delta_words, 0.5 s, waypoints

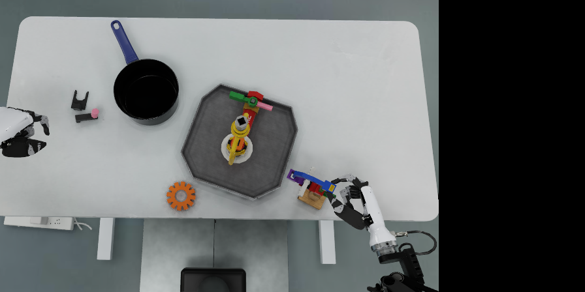R 256 888 123, -88 -7 47, 47 1 88, 21, tips -54 116 196, -56 175 187, -64 128 153, -84 130 144, -104 131 134. L -390 845 228, 63 76 -13, 19 0 98, 16, tips 38 131 190, 45 178 196, 56 131 159, 76 135 150, 96 137 141. Camera 993, 0 97 24, 100 0 0

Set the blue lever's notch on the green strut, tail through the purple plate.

R left 1 down 13 away 1 tipaway 0 close 21t500500500 L right 0 open 5t500501500i500499500
